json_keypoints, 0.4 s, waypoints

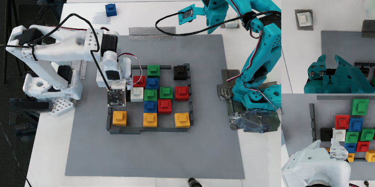R -6 -71 56, 1 0 -100, -7 100 0, 20. L -200 134 65, -6 1 -100, 100 7 -5, 21. Camera 247 4 547, -44 -6 -90, -8 100 -3
{"right": {"points": [-7.4, -71.1, 176.0, -5.1, -90.9, 56.0, -7.7, -50.6, 56.1]}, "left": {"points": [-193.3, 133.0, 184.8, -179.8, 135.1, 63.9, -220.2, 132.3, 66.1]}}

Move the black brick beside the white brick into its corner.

{"right": {"points": [-10.0, -71.2, 162.4, -7.8, -90.5, 42.4, -10.5, -51.2, 42.5]}, "left": {"points": [-218.9, 150.0, 183.8, -205.8, 152.9, 62.9, -245.4, 150.3, 65.1]}}
